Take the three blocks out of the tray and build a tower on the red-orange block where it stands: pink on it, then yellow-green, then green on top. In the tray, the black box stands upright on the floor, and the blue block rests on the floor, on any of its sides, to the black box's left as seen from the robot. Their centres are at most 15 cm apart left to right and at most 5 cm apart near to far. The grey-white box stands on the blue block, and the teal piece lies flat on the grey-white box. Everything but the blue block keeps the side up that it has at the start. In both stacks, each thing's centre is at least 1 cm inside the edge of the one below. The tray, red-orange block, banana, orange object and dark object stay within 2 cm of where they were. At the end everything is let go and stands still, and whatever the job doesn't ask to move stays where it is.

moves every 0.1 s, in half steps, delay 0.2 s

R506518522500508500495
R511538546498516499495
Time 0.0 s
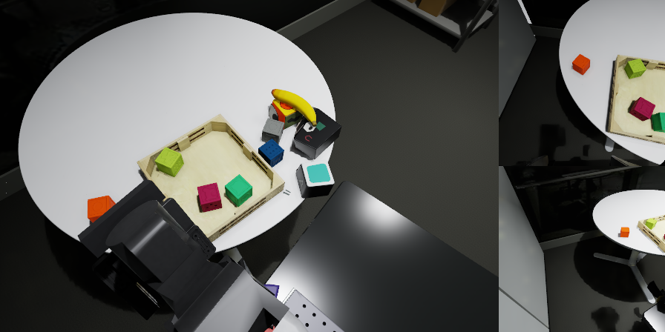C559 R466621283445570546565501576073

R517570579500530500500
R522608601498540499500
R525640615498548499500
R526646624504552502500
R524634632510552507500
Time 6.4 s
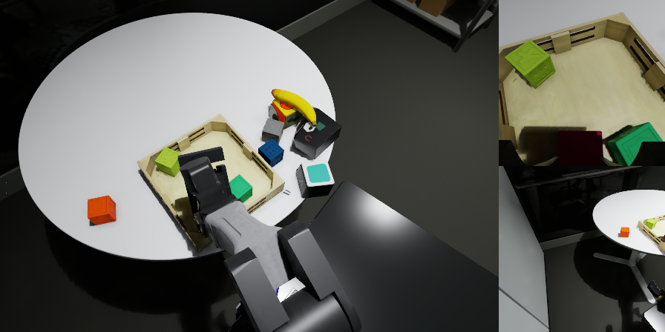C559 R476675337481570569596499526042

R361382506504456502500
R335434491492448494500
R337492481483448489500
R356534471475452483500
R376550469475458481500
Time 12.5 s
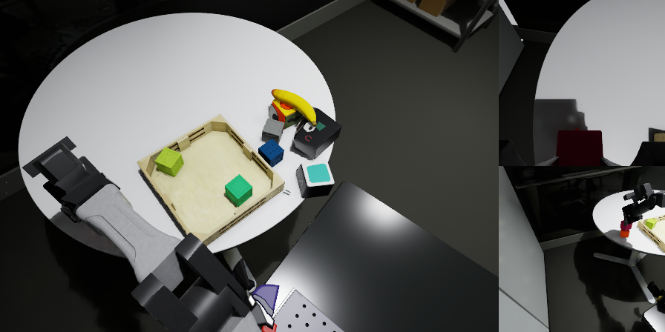C559 R410665330447571546565500576042

R503516499499500497532
R501508498498500499521
R501502498
R499482502501500503500
R497462501505500504500
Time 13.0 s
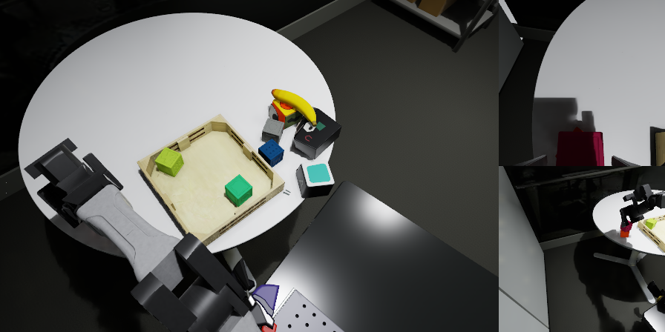C559 R410666330447572545565500576075

R495430502509500510500
R494398504512500514500
R495372507515500517500
R495346507519500521500
R529346534519502521500
R564360560517504516500
R601404584513490510500
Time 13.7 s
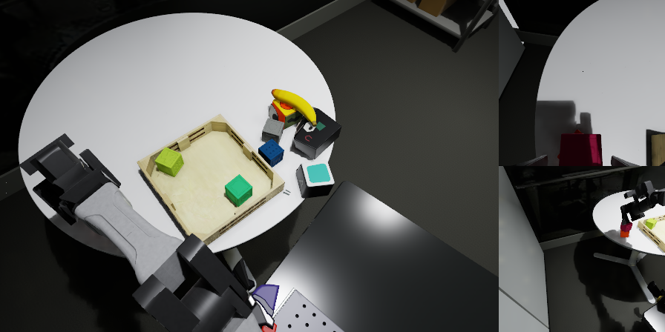C559 R409660330445569547565500576074

R628450602510476502500
R633502597507460499500
R617534578505448498500
R586560549503446499500
R562584533499450497500
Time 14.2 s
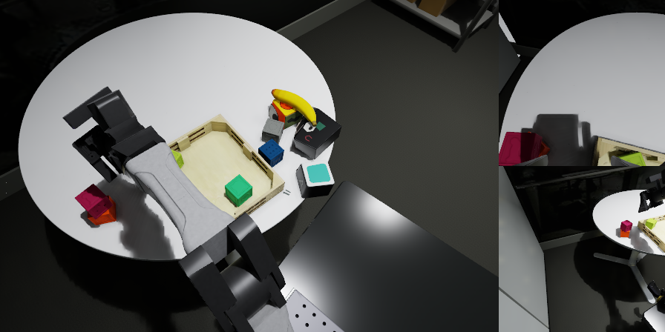C559 R431648351439562549561498579074

R537596516493464497500
R529586514491480496500
R523554512494490500500
R520524519499496502500
R507500514
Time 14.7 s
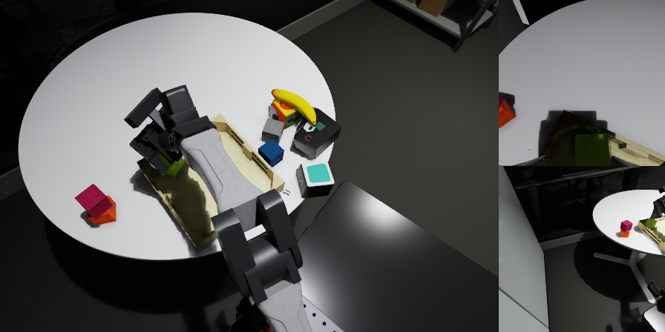C559 R447665360433566535547500588074

R503492512
R499494508
R495496507
R495496507
R496496505
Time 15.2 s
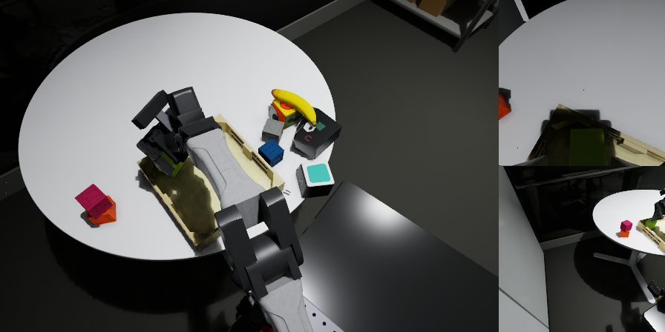C559 R449666361433566534546501589074

hold
hold
hold
hold
hold
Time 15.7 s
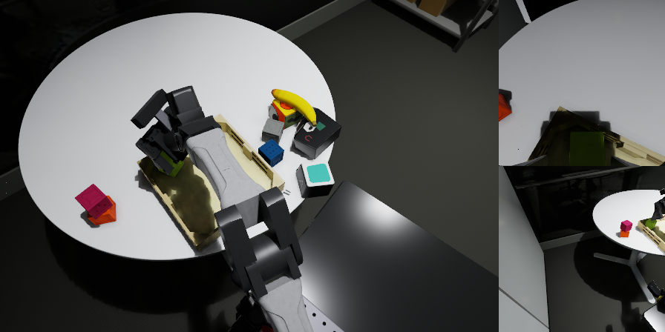C559 R448666362432565534545500589074

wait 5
R488502512504498502500
R476504525506496502500
R473508528507496503500
R477514518504496502500
R489528500496496498500
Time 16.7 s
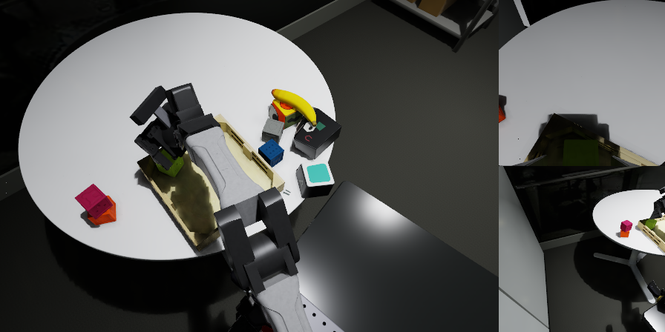C559 R446665366430562536544498590074

R496536494493498497500
R500546485489498495500
R501552481488498493500
R501550481488498493500
R501544481489498495500
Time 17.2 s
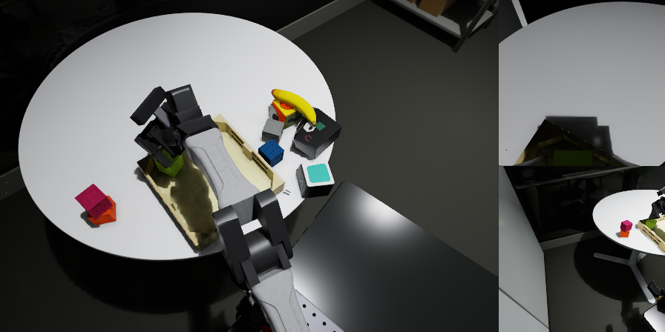C559 R444670368430562536544497590074

R503534484491498496500
R500524485493498497500
R499520487493498497500
R499518487494500498500
R499516487494500498500
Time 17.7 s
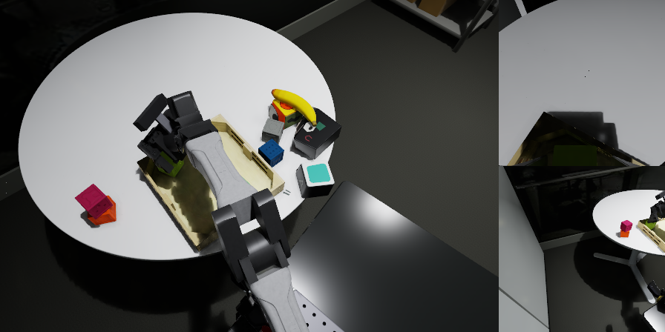C559 R445675367431564534543499590074

R499514487494500498500
R501514487494500498500
R503514488494500498500
R503514488494500498500
R502510490
R500502494
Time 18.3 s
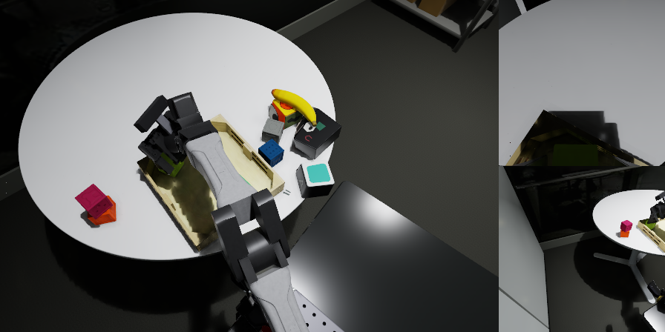C559 R445676367431565533543500590074

R499498497
R499496497
R498496499
R498494499
R498494499
R497494501
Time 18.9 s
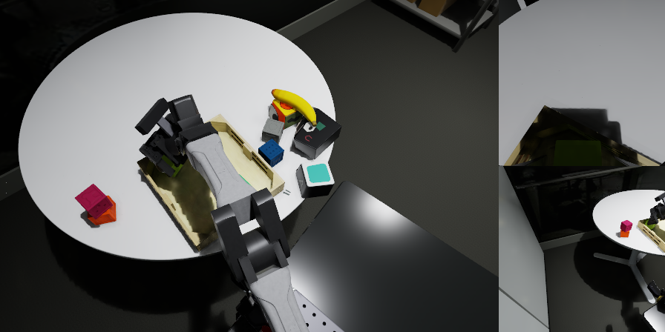C559 R446678366432566532543501590074

R497492501
R497494501
R497494501
R499492502502500501464
R499494502502500501465
R499494502502500501478
R498494504
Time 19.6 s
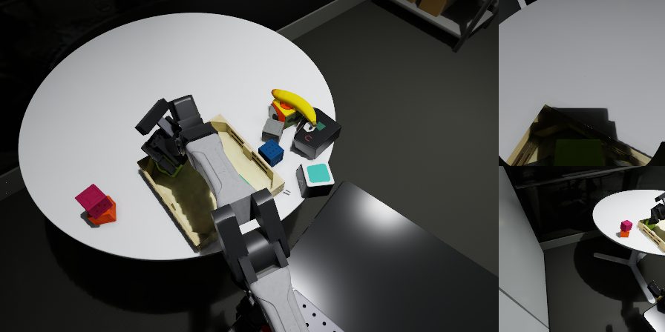C559 R446678366432566531543502590051

R499494502
R498494504
R496482494502498501506
R495470485
R495430485506498502500
R494390489511498505500
R483340493517514507500
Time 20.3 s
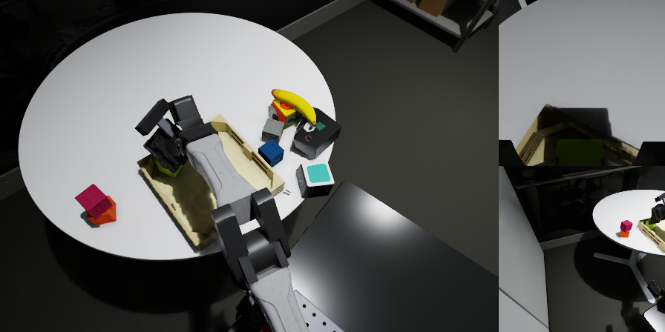C559 R446678365432566531543502590042

R479298493521532507500
R449304472517548507500
R422332454510560507500
R403398433501560507500
R398456424493560506500
